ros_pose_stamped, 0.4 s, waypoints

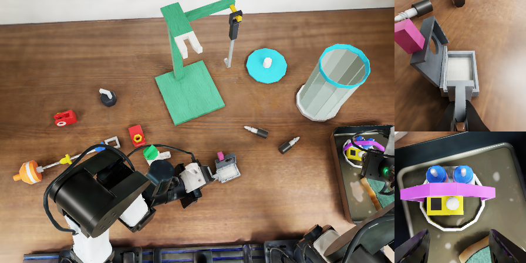R 215 -446 82, 49 -13 -86, -25 -97 0, 50. L 198 -25 27, 30 -83 -47, -94 -35 1, 9. Camera -1 5 890, 36 0 -93, -4 -100 -1
right_pose: {position: {x: 0.2153, y: -0.4459, z: 0.0824}, orientation: {x: 0.958, y: -0.122, z: 0.259, w: 0.034}}
right_gripper: {position: 0.0504}
left_pose: {position: {x: 0.1985, y: -0.0254, z: 0.0267}, orientation: {x: 0.704, y: -0.487, z: 0.421, w: 0.299}}
left_gripper: {position: 0.0087}

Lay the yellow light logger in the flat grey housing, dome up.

right_pose: {position: {x: 0.2196, y: -0.4404, z: 0.0728}, orientation: {x: 0.959, y: -0.119, z: 0.254, w: 0.029}}
left_gripper: {position: 0.0000}
